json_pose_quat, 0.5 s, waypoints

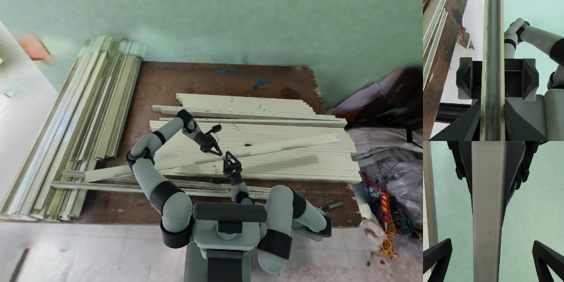R 346 -11 272, 90 36 24, -23 -7 97, 76. L 354 23 272, -58 -79 -21, -24 -8 97, 18. Camera -149 43 1185, 53 2 -85, 4 -100 0
{"right": {"position": [0.346, -0.011, 0.272], "rotation": [0.448, 0.338, 0.516, 0.647], "gripper": 0.076}, "left": {"position": [0.354, 0.023, 0.272], "rotation": [0.609, 0.719, -0.296, -0.154], "gripper": 0.018}}

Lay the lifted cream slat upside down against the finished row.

{"right": {"position": [0.348, -0.011, 0.270], "gripper": 0.036}, "left": {"position": [0.355, 0.021, 0.276], "rotation": [0.617, 0.713, -0.299, -0.151], "gripper": 0.000}}
